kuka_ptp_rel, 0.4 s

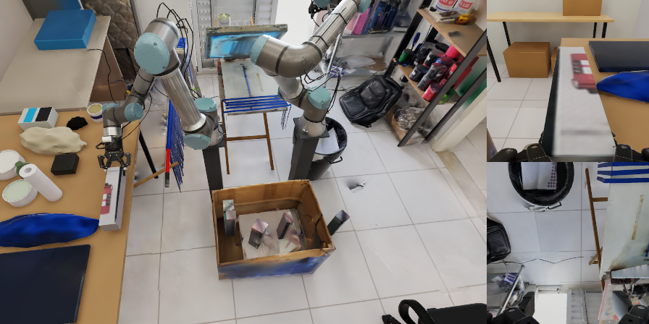R joints 44 -127 111 -95 -71 -41, 372 -348 426, 48 -2 -88, 3 100 -1, 88. L joints 166 -76 134 -127 -37 63, -249 704 72, -83 0 -56, -2 100 2, 61. Camera -1037 220 1119, 60 -7 -79, -12 -99 0

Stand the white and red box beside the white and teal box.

L: PTP_REL {A1 0.03, A2 -0.06, A3 0.16, A4 -0.13, A5 -0.02, A6 0.03}
L: GRIP(21.3)
